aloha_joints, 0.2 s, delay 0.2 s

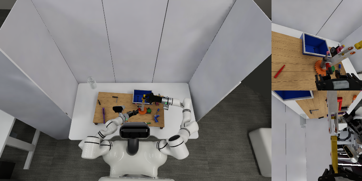R joints 33 95 -88 -38 -50 -89 256, 406 -82 379, 19 98 -1, -98 19 0, 14. L joints -8 -117 126 115 166 56 -227, 346 -9 222, 57 -53 -62, -18 -82 54, 22. Camera -162 13 1510, 48 -2 -87, -1 -100 2
[-0.147, -2.038, 2.193, 2.012, 2.891, 0.984, -3.966, 0.36, 0.577, 1.652, -1.528, -0.661, -0.871, -1.559, 4.462, 0.22]

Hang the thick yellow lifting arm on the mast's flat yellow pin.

[0.000, -2.189, 2.259, 2.018, 3.090, 0.983, -3.891, 0.35, 0.577, 1.652, -1.528, -0.660, -0.871, -1.559, 4.462, 0.00]
